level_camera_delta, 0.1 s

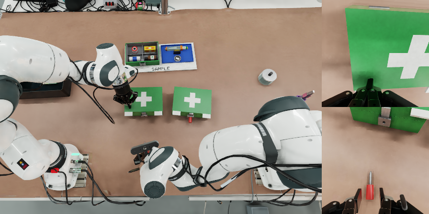R -80 987 125, -15 87 48, 95 0 30, 35. L -175 946 355, 15 91 -38, 99 -13 10, 0. Camera 1034, -1 94 35, 100 1 0

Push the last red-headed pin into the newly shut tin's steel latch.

R496512501500506500501 L494516493503503500500
